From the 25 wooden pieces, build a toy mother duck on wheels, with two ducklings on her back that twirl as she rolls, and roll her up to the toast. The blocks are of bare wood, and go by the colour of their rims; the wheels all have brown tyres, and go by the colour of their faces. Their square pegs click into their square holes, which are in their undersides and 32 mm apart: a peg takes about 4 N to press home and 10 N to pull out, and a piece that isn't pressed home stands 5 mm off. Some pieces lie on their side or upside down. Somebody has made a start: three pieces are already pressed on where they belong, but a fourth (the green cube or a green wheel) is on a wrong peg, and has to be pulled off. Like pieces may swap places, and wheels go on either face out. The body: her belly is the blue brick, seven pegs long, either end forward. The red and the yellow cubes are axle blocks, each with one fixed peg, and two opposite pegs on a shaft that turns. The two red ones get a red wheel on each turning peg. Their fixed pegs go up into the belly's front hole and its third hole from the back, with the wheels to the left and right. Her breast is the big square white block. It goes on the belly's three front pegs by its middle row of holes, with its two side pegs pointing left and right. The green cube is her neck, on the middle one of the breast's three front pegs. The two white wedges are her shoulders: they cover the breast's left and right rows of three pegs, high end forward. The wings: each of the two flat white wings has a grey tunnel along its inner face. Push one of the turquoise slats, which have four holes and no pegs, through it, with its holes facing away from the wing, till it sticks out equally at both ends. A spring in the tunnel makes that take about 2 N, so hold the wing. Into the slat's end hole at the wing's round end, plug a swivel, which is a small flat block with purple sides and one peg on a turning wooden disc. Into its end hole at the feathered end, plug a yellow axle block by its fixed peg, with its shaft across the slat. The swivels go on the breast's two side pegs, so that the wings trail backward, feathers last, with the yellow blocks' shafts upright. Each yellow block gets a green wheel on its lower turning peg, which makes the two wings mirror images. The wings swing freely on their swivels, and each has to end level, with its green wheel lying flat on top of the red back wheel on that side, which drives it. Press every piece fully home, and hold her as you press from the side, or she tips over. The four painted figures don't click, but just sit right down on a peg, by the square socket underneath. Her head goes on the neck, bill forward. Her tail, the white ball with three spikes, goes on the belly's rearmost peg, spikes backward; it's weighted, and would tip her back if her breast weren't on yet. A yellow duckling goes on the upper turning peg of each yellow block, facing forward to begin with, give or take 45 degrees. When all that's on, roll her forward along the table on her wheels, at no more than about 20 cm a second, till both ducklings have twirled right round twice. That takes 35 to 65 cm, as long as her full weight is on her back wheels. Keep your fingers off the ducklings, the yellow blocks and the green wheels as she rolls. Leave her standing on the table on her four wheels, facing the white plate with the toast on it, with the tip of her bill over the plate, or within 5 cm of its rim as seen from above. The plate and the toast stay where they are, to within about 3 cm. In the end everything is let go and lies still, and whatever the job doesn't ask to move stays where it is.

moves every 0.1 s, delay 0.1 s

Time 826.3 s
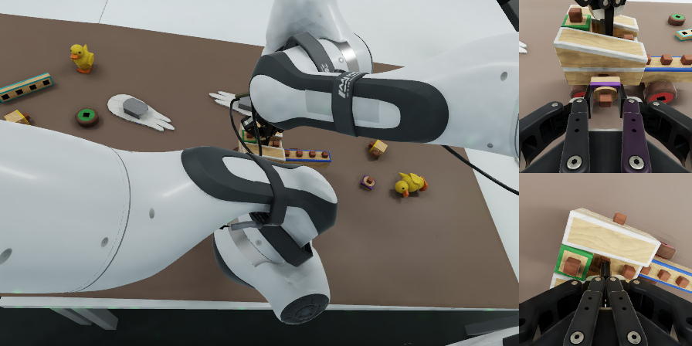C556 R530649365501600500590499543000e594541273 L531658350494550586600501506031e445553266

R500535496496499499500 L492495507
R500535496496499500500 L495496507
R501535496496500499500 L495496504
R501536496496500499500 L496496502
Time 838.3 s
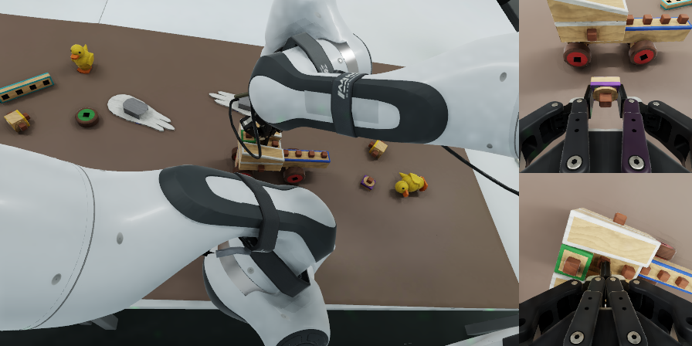C556 R529649365500600501590499543000e594541273 L535661332501559581600499500031e441550262

R501534506
R501534506
R501534506
R501534506 L499499505
R501534506 L499499509501499501490
R501534506 L498498512502499501490
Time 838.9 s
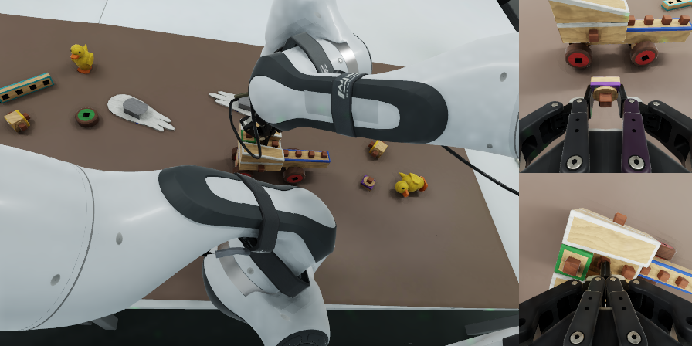C556 R529649365500600501590499543000e594541273 L534660333500558581600499501031e441550262

R501534506 L498498516503498501490
R501534506 L499499517503499500490
R501534506 L501499518503499500490
R501534506 L503499517
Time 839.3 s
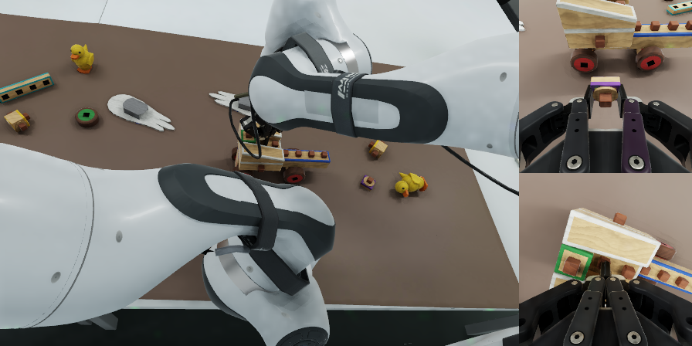C556 R529649365500600501590499543000e594541273 L532660335497557582600500503031e441550262

R501534506 L504499518503500500490
R501534506 L506499518504500500490
R501534506 L507499518504500500490
R501534506 L508500516503501500490
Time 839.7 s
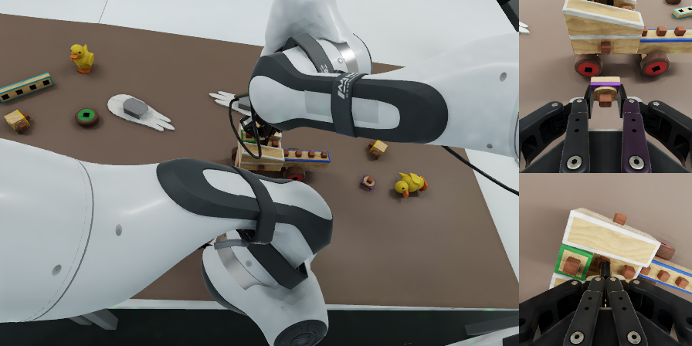C556 R529649365500600501590499543000e594541273 L530659337495556583600501505031e441550263

R501534506 L510501514503502500490
R501534506 L510502513503502500490
R501534506 L510502512503502500490
R501534506 L510502512503502500490
R501534506 L511502512503502500490
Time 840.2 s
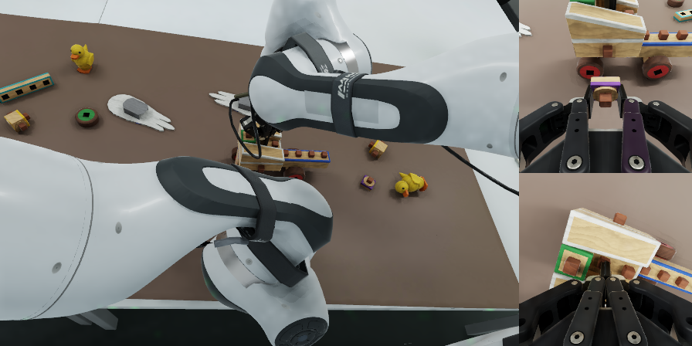C556 R529649365500600501590499543000e594541273 L530659338495556583600501506031e441550263

R501534506 L510503511
R501534506 L508504507
R501534506 L505504504
R501534506 L503502501
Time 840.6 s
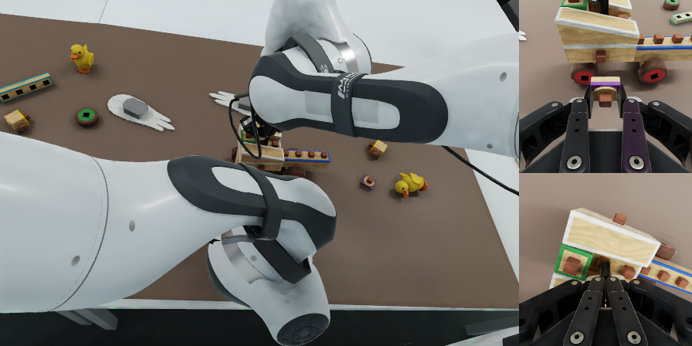C556 R529649365500600501590499543000e594541273 L533660341496554584600502504031e443551264

R501534506
R501534506 L499498499
R501534506 L499497499
R501534506 L498498499
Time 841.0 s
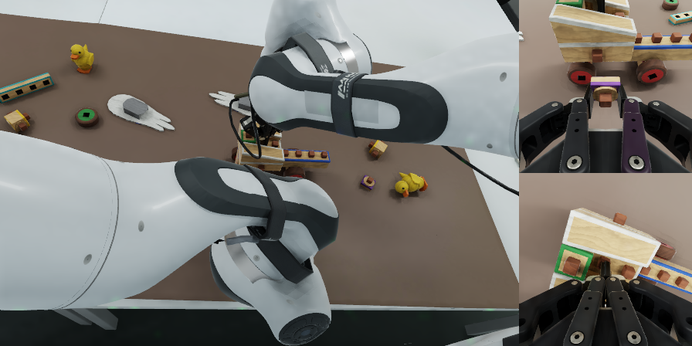C556 R529649365500600501590499543000e594541273 L533660341496553584600501504031e444552264

R501534506 L498498499
R501534506 L498498499
R501534506 L498498499
R501534506 L498498498
R501534506 L498498498
R501534506 L498498499
R501534506 L498499498
R501534506 L498500498
R501534506 L498501498
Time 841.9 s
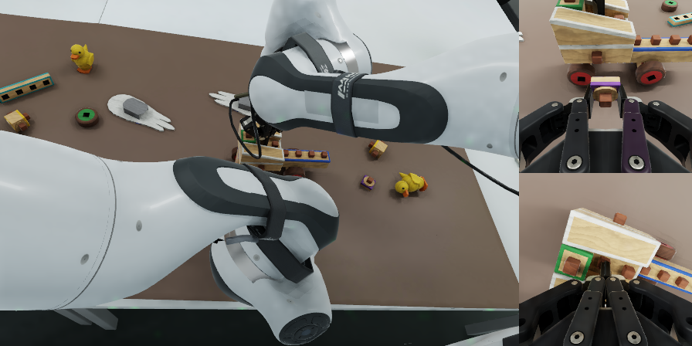C556 R529649365500600501590499543000e594541273 L533659341496553585600501504031e443552264

R501534506 L498501498
R501534506
R501534506
R501534506
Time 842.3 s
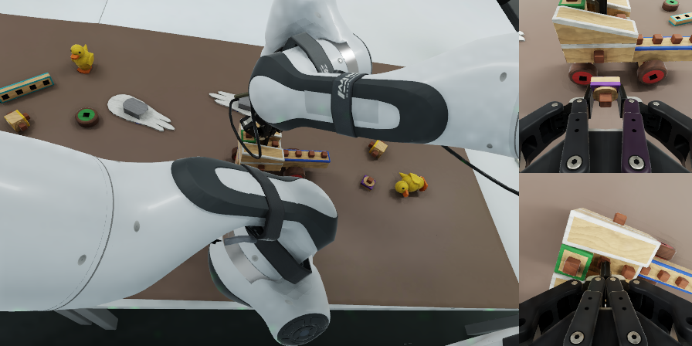C556 R529649365500600501590499543000e594541273 L532659341496553584600501504031e443552264

R501534506
R501534506
R501534506
R501534506
R501534506
R501534506
R501534506
R501534506
R501534506
R501534506
R501534506
R501534506
R501534506
R501534506
R501534506
R501534506
R501534506
R501534506
R501534506
R501534506
R501534506
R501534506 L498499500
R501534506 L497498500501499500490
R501534506 L495497500502499501490
R501534506 L494496500503498501490
R501534506 L493495502504498501490
R501534506 L493495504504498501490
R501534506 L494495508504498501490
R501534506 L495495512503499501490
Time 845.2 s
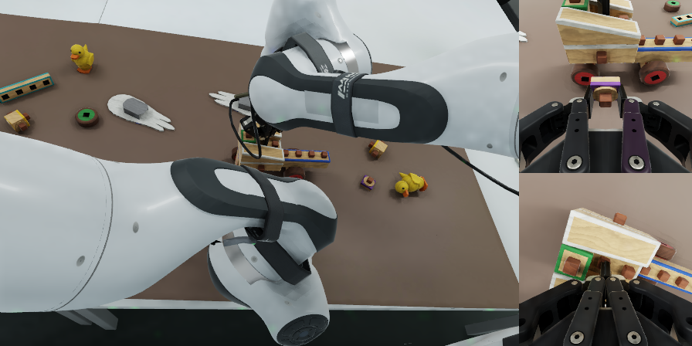C556 R529649365500600501590499543000e594541273 L532659341495553585600502505031e443552264

R501534506 L496496516503499500490
R501534506 L496496518
R501534506 L497497517
R501534506 L499498516
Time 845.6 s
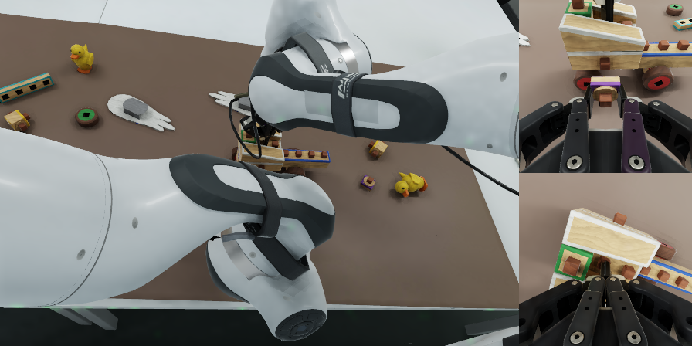C556 R529649365500600501590499543000e594541273 L530659344494551586600502506031e443552264

R501534506 L501498515
R501534506 L502499515
R501534506 L503499513
R501534506 L504499513
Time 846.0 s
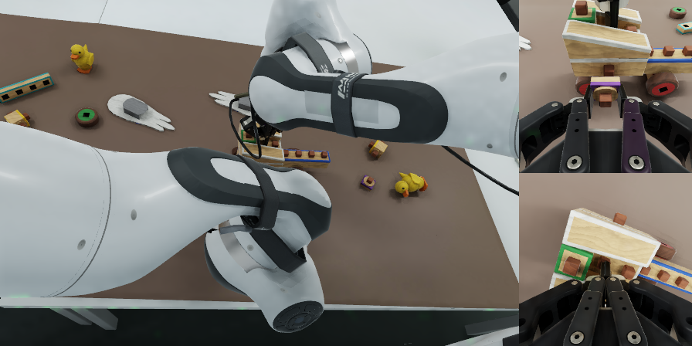C556 R529649365500600501590499543000e594541273 L529658346494551586600502506031e443552265

R501534506 L504499513
R501534506 L504500511
R501534506 L504500510
R501534506 L505500508
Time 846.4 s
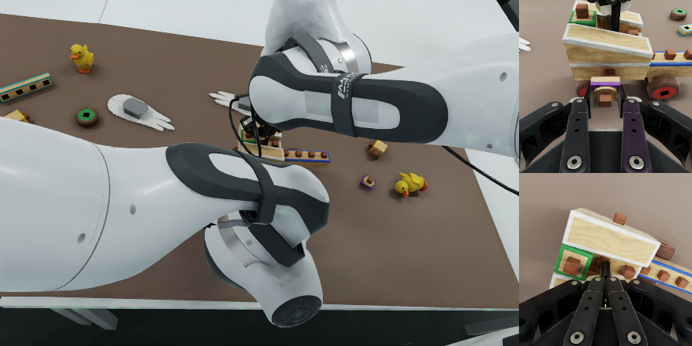C556 R529649365500600501590499543000e594541273 L529658348494551586600502506031e442552265

R501534506 L505500508
R501534506 L505500508
R501534506 L505500508
R501534506 L504501507
R501534506 L504502505
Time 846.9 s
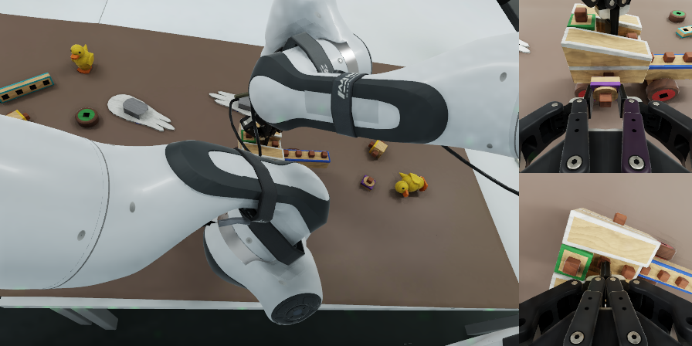C556 R529649365500600501590499543000e594541273 L529657349494550586600501506031e443552266

R501534506 L503504503
R501534506 L503504501
R501534506 L502503500
R501534506
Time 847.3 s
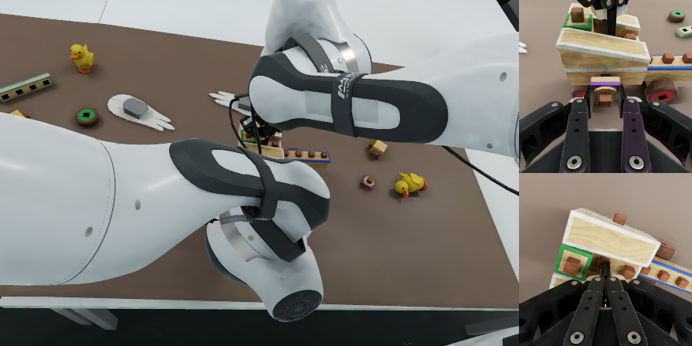C556 R529649365500600501590499543000e594541273 L530658350494551586600501506031e443552266

R501534506
R501534506
R501534506
R501534506 L499499500
R501534506 L499498500
R501534506
R501534506
R501534506
R501534506
R501534506
R501534506
R501534506
R501534506
R501534506
R501534506
R501534506 L499498501
R501534506 L499498501
R501534506 L499498501
R501534505 L499498501
R501534505
R501534505
R501534505
R501534505
R500534505
R500534505
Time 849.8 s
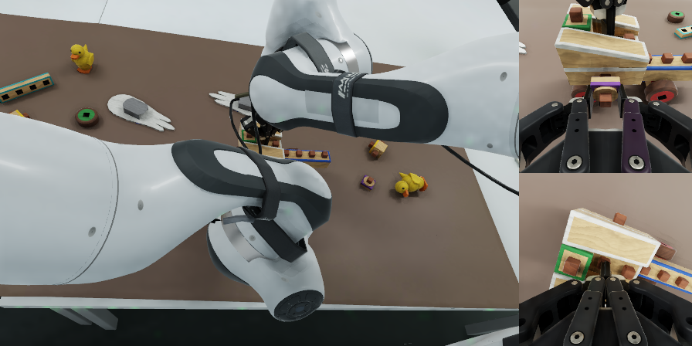C556 R529649365500600501590499543000e594541273 L530658350494550586600501506031e444552266

R500534505
R500534505
R500534505 L499501501
R500534505 L499501504
R500534505 L499501506500500501490
R500534505 L498500508
R500534505 L498500508
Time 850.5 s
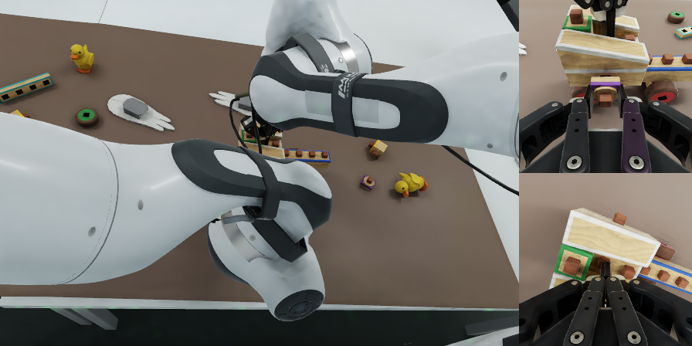C556 R529649365500600501590499543000e594541273 L530658350494550586600502506031e444552266

R500534505 L498500508
R500534505 L498500508
R500534505 L499500508
R501534505 L499501506
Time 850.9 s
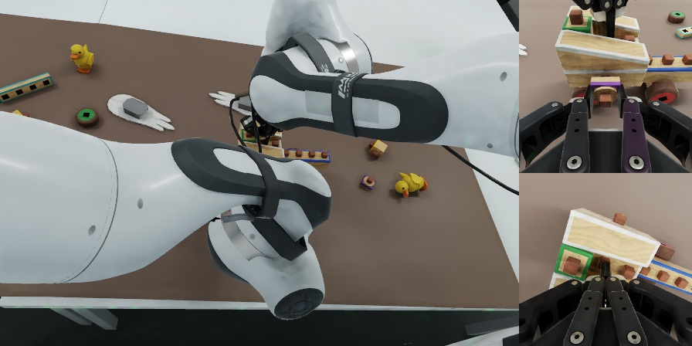C556 R529649365500600501590499543000e594541273 L530658351494550586600502506031e443552266

R501534504 L500501503
R501534503497500500500 L501501502
R501534503497500500500 L501501502
R501534503497500500500 L500501505
R501534503497500500500 L499500507
R502535501496500499500 L498499512
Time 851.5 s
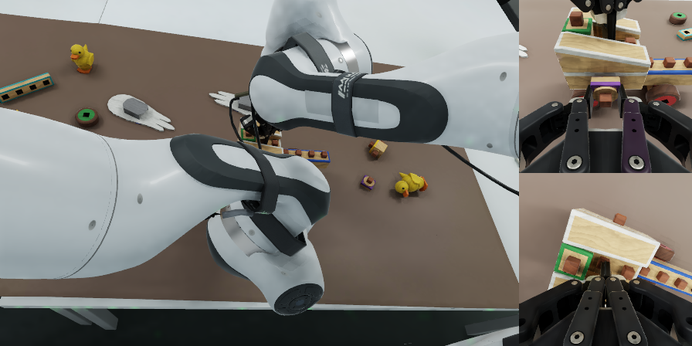C556 R529649366500600501590500543000e594542273 L530657352493550586600502506031e443552267

R502535500496500499500 L498500511
R502535500496500499500 L499500510
R502535499496500499500 L499499508
R502535499496500499500 L499499508
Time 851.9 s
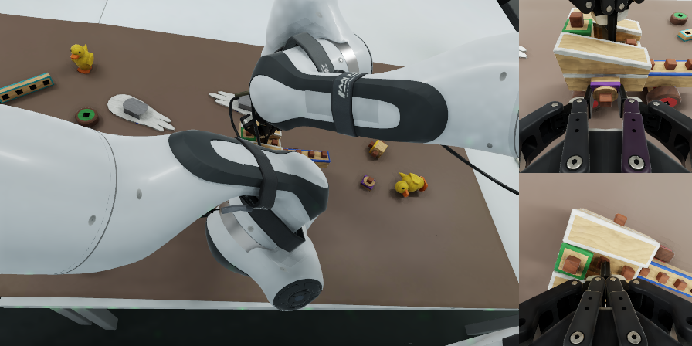C556 R529649366500600502590500543000e594542273 L530657353494550586600502506031e443552267

R502535499496500499500 L499499508
R502535499496500499500 L499499508
R502535499496500499500 L499499508
R502535499496500499500 L499499508
R502535499496500499500 L498499512502500501490
R502535499496500499500 L498499512
R502535499496500499500 L498499512
R502535498496500499500 L498499512
R502535498496500499500 L498499512
R502535498496499499500 L498499512
R502535498496499499500 L498499511
R502535498496499499500 L498499511
R502535498496499499500 L498499511
R502535498496499499500 L498499511
R502535498496499499500 L498499511
R502535498496499499500 L498499511
R502535498496499499500 L498499511
R502535498496499499500 L498499511
R502535498496499499500 L498499511
R502535498496499499500 L498499511
R502535498496499499500 L498499511
R502535498496499499500 L498499511
R502535498496499499500 L498499511
R502535498496499499500 L498499511
R502535498496499499500 L498499511
R502535498496499499500 L498499511
R502530502497499499500 L499500505501500500490
R501525506498500500500 L500501498500500500490
R501519510499500500500 L502502491499501500490
R500514514501500501500 L503503485
R500510517 L504504480498501500490
R499507519503500501500 L504504476497501499490
R497504520503499501500 L505505473497502499490
R495504517503499502500 L503504475497501499490
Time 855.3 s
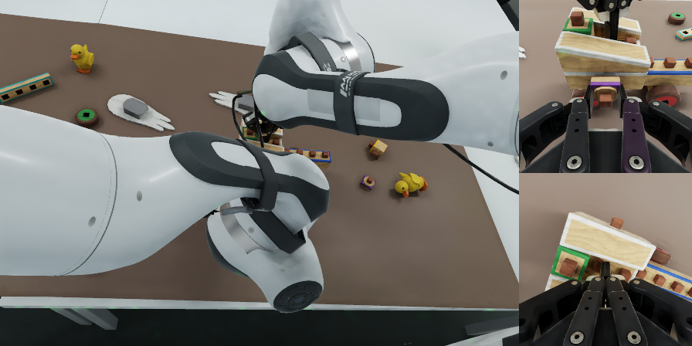C556 R531649368500600503591499542000e594542273 L531657352495550586600502505031e443552267

R493502517502499502500 L502504474497501499490
R493500518503499502500 L501505472497501499490
R492497520503499502500 L502505470496501499490
R492496521504499502500 L501506469496501499490
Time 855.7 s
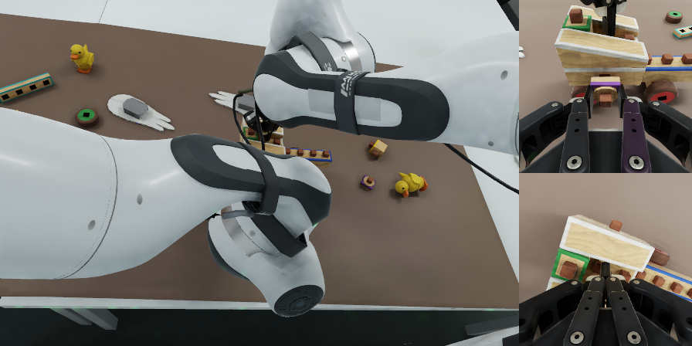C556 R530648369500600504591499542000e594542273 L532658350496551586600502504031e443552267

R493496520504499502500 L499505470496500499490
R494499517503500502500 L498505473496500499517
R494501515 L496504475496499499517
R495503513 L496504477496499499517
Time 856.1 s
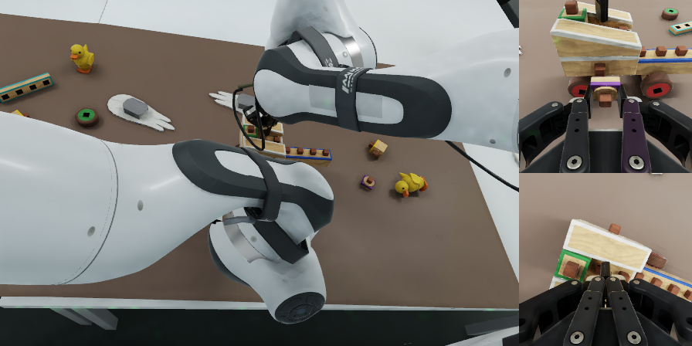C556 R530646371499600506591498542000e594542273 L533658349497551586600502503036e443552266

R495504513 L496504477496499499512
R495504512 L496505477496499499500
R495504512 L496505477496499499500
R495504511 L496503480
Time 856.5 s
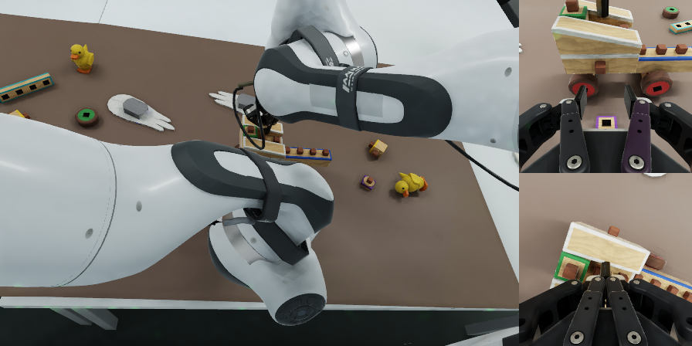C556 R530646372498600507591499542000e594542273 L532659346496553585600502503048e443552266

R495505508 L497501487
R496505506 L498500494
R497505502
R498505499
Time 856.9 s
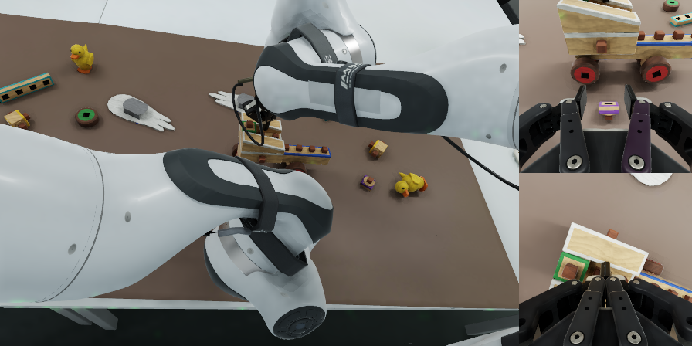C556 R529646375497600508591499542000e594542275 L531658342496554584600502503048e442551264

R499505497 L501502502
R500505496 L501502502
R500505495 L501502502
R500505496 L501502502
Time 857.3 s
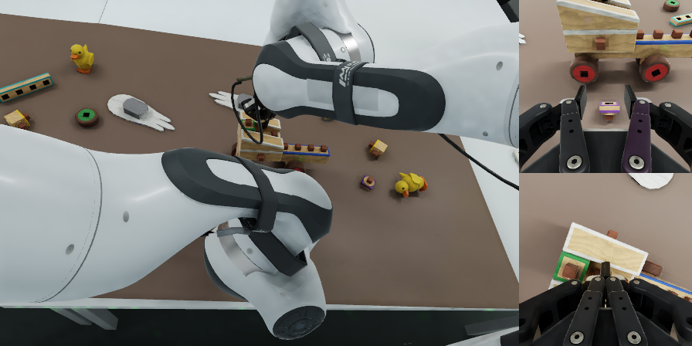C556 R528646375497600508591499542000e594542275 L531659342496554584600501504048e442551264

R501505496 L501502502
R501505496 L501502502
R501505496 L501502502
R501505496 L501502502
R501505496 L501502502
R501505496 L501501502
R501505496 L501501501
R501505496 L502500501
R501505496 L502500501
R501505496 L502500501
R501505496 L502499501
R501505496 L502499501
R501505496 L502499501
R501505496
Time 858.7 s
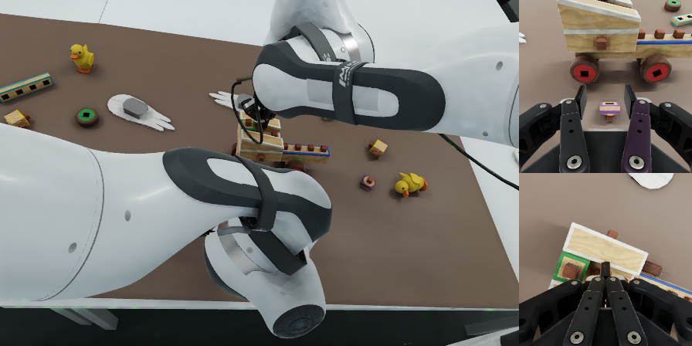C556 R528646375497600508591499542000e594542275 L531659343496554584600501504048e442551265

R501505496
R501505496
R501505496
R501505496
R501505496
R501505496
R501505496 L490497497
R501505496 L479495493
R501505496 L468492490
R501505496 L459489487
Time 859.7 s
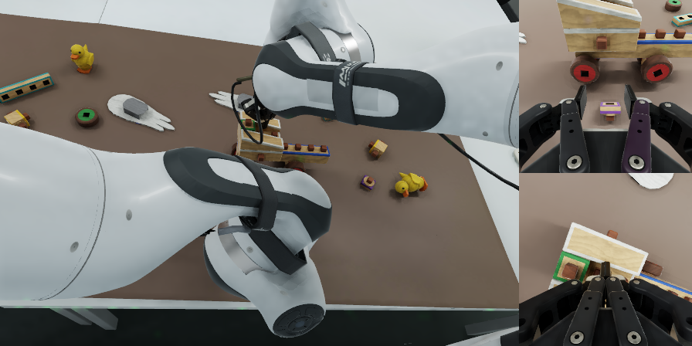C556 R528646375497600508591499542000e594542275 L530660343495554584600502504048e440550264

R501504495 L454484484
R501504494 L452482483
R501503491 L452482482
R501502489 L453483482
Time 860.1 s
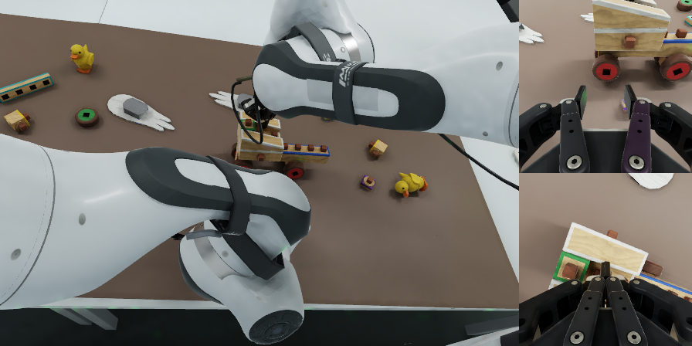C556 R528646375497600508591499542000e594542275 L519657340494554584600503506048e433547261

R501501487 L454485482
R502500485 L454486482
R504499484 L466489486
R504498482 L477492489500503498500
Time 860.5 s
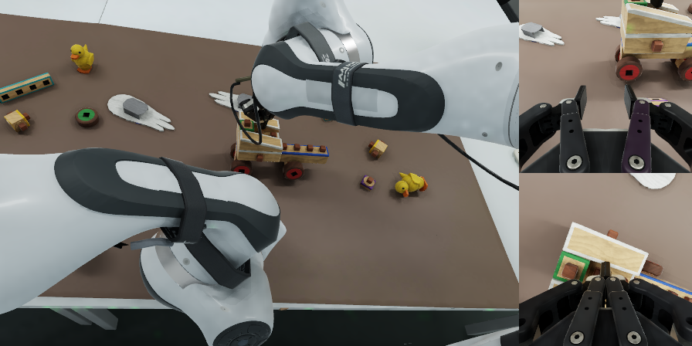C556 R528646375497600508590499543000e594542275 L508654336493554584600503506048e425543257

R505497480 L486495492500503498500
R506496478 L492497494
R507491478 L494498495
R508486478 L495498495
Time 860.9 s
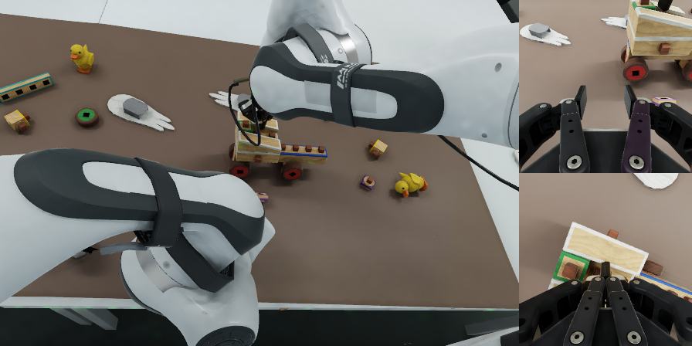C556 R527646374497600508590499543000e594542275 L506653335494554584600502506048e421542256

R508480479 L495497496
R508475481 L496496497
R507473482 L497496498
R506476483 L499498499
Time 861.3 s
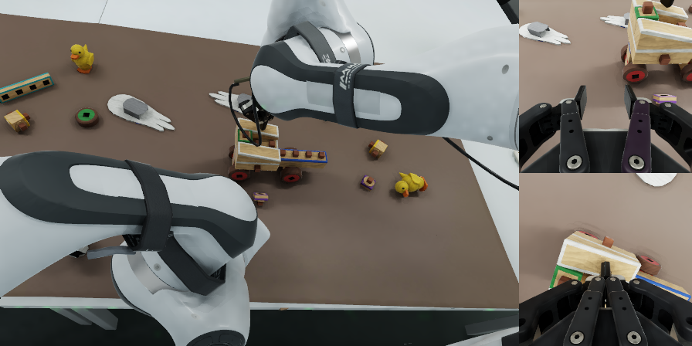C556 R528643373498600508590498543000e594542273 L505652334496554584600501504048e419541255

R505477484
R505478484 L501501501
R504477485 L502502501
R504476485 L502502501
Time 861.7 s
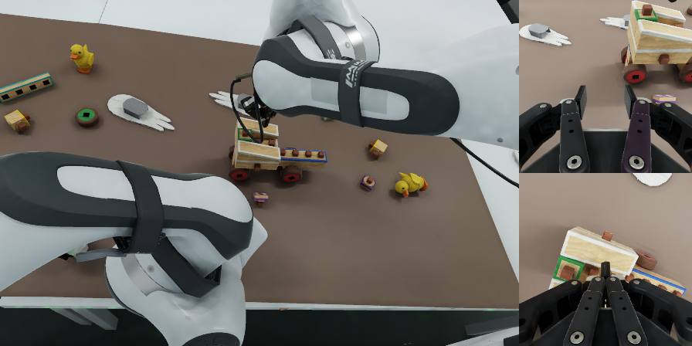C556 R528641372498600509590498543000e595541272 L504652334497554584600501503048e418541254

R504476485 L502502501
R504478485 L502502501
R503481485 L502502501
R503484485 L502502501
